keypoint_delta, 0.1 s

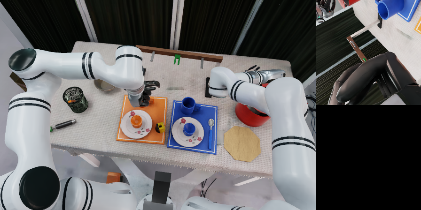R 435 684 408, 17 97 -19, 74 0 67, 23, tips -21 101 112, -40 121 135, -37 79 86, -44 88 62, -63 86 55. L -2 619 405, 74 34 59, -53 83 19, 26, tips 4 94 113, 25 117 141, 24 83 82, 40 84 70, 57 81 61. Camera 834, 0 88 47, 100 0 0

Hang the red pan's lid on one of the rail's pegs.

R499497500515500517481500486i500499500 L500500500497504501503496499t500500500i500499500m500500500
